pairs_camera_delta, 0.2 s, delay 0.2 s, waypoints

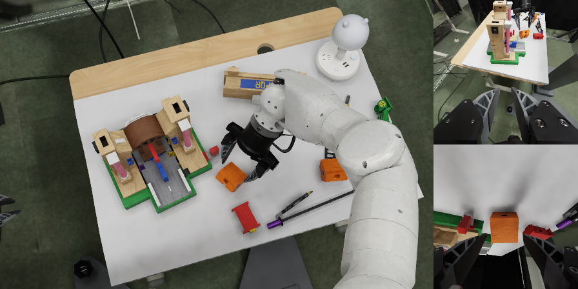R 45 61 1183, -39 64 66, 72 66 -22, 68. L -431 133 1019, 55 -4 83, 48 83 -28, 21. Camera 1230, 0 -32 -95

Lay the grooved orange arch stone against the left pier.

R: position x=-8 y=+14 z=+12 rotation rx=-0.2 ry=-0.1 rz=-0.1 grip=+1 | L: position x=+0 y=+0 z=+0 rotation rx=+0.1 ry=+0.1 rz=-0.1 grip=+1
